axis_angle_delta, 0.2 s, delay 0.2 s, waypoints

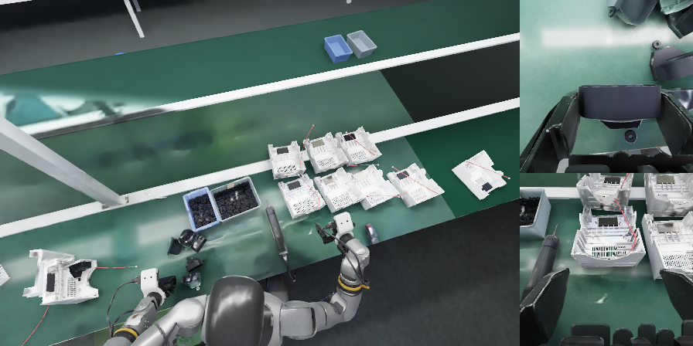R 299 -266 173, 71 34 -61, 40 -92 -4, 82. L 67 291 75, 51 7 -86, 29 -95 9, 58. Camera 67 -24 1031, 42 1 -91, 7 -100 2

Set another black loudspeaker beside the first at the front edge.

right position: 0.0 0.0 0.0
left position: -1.3 0.0 -3.2; rotation: -0.16 0.75 0.64 2.3; gripper: 1.8
